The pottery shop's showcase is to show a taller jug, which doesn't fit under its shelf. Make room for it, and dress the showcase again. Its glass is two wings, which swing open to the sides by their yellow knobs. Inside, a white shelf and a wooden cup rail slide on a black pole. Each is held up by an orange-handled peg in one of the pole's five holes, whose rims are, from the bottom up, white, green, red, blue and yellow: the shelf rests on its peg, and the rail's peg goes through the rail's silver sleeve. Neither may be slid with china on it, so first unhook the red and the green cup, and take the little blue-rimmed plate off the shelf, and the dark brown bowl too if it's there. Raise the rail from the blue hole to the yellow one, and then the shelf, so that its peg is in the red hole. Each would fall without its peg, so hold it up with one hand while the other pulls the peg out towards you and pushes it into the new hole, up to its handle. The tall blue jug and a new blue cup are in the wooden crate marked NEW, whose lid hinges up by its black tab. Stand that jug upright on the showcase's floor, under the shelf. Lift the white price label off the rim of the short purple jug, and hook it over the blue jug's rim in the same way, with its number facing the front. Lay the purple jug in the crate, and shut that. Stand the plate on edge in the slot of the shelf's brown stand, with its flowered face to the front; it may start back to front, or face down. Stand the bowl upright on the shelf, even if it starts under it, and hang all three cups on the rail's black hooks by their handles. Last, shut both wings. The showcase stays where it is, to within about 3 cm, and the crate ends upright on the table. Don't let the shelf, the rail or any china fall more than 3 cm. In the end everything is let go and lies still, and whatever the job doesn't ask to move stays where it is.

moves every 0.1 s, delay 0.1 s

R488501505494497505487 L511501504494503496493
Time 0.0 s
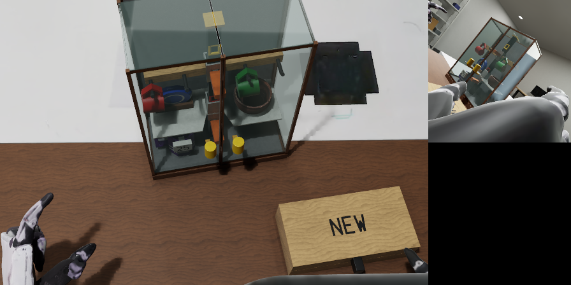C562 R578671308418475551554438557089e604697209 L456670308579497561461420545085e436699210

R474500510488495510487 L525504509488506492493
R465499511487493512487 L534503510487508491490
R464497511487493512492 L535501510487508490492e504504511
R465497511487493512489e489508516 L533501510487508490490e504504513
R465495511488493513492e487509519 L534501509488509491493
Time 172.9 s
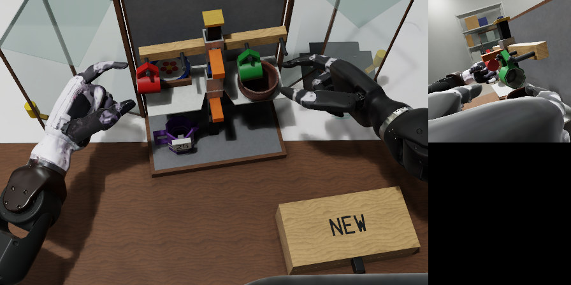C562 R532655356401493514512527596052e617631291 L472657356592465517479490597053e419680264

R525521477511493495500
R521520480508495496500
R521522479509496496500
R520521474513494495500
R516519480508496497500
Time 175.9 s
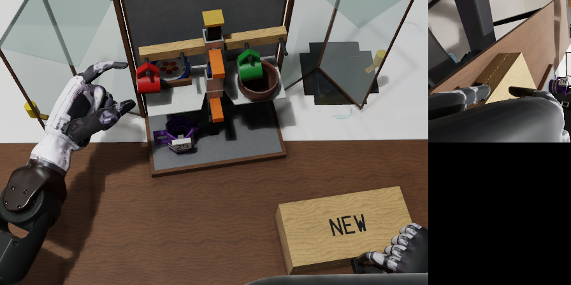C562 R558694300426566513440427533016e642649253 L472657356592465517479490597053e419680264

R502508494507499493500
R502508495506499493500
R502506497503500495500
R502503498
R502502499
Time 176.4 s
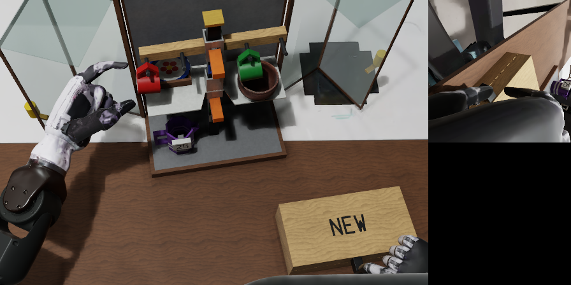C562 R559696298431570518435429526013e642649252 L472657356592465517479490597053e419680264

R501503500
R501503500
R501502500
hold
Re500503496
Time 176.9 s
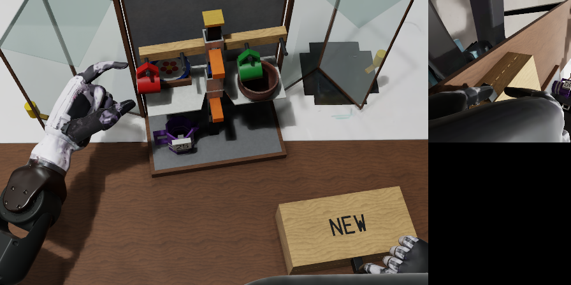C562 R559697298432571518434430526013e642649252 L472657356592465517479490597053e419680264

Re500503496
R501505497506499495500
R500509494513498489500
R500510494514498487500
R500510494513498487500
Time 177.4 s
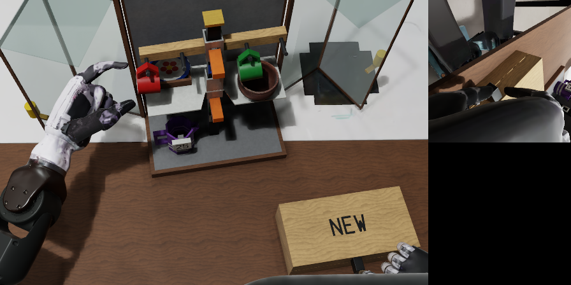C562 R559700297441576528424436514013e642650250 L472657356592465517479490597053e419680264

R501510496513499487495e501508488
R501509496513499487495e500511485
R501509497513500488496
R500509498513500488500
R499507500513499487500
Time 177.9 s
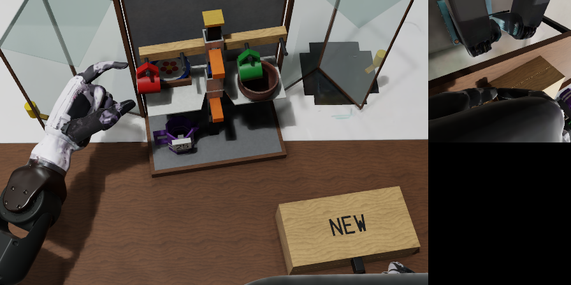C562 R561706296460579547410456497000e643652245 L472657356592465517479490597053e419680264

R499506500513499487500e498513487
R499506501513500487500e498515484
R499507501513501487500
R498506501513500487500
R498504503513500487500
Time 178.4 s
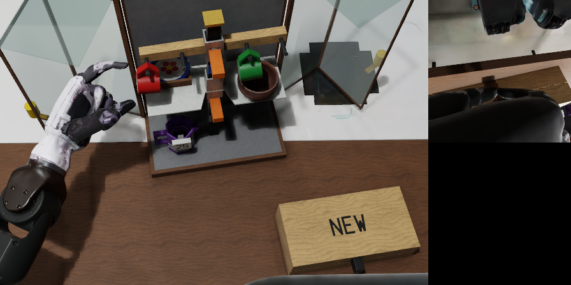C562 R562709297478572566402483487000e642657242 L472657356592465517479490597053e419680264

R497504509512500488500e494515495
R496505513512500488500e492517498
R496495518506502494500
R496485520
R498468521499500499500
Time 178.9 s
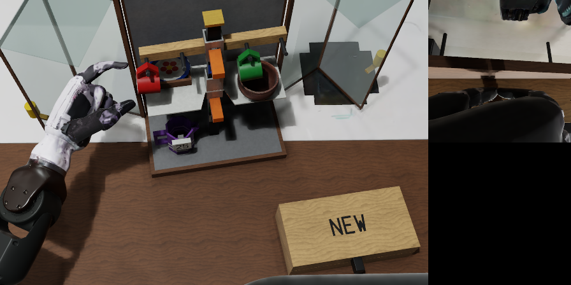C562 R560710301488566574401498485000e640659244 L472657356592465517479490597053e419680264

R499460517497500498500
R499450524497500499500
R499449530497500498500
R498451539498500498500
R497455543498500498500
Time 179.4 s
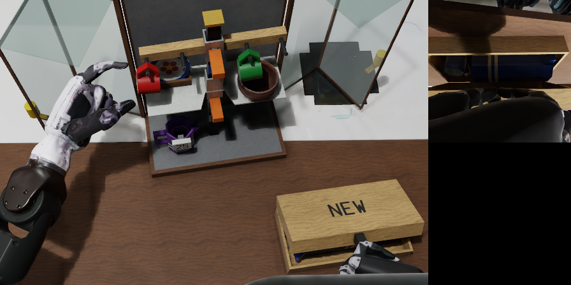C562 R558692309488577563401497485000e641648255 L472657356592465517479490597053e419680264

R496464545498500498500e491471538
R495471545499500498500e488473537
R496478536499500498500
R494485533499500499500
R494491529497499500500
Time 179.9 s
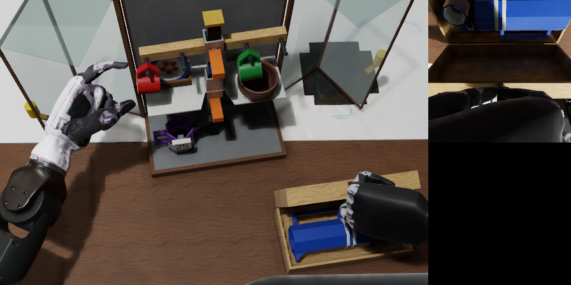C562 R558682327493581558401500487000e637638269 L472657356592465517479490597053e419680264

R493494526497499500500e487485523
R494494521498500500500e489482520
R495495518499499500500
R495495515499499500500
R496498511
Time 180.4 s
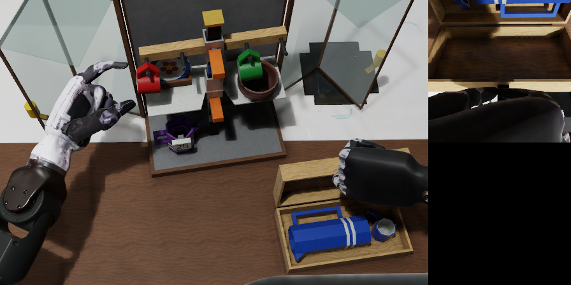C562 R556681336493584553401500487000e632633277 L472657356592465517479490597053e419680264

R496499509e493487510
R496499508499499501500e493483511
R496498508
R496497509499499500500
R496497507
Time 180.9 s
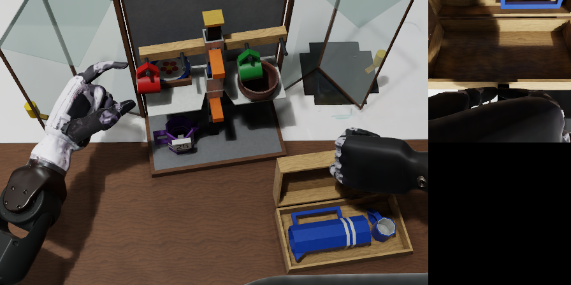C562 R555682340493586551401500487000e629629280 L472657356592465517479490597053e419680264

R497497504e495490506
R497498501e497491504
R498498500
R498497500
R498498500
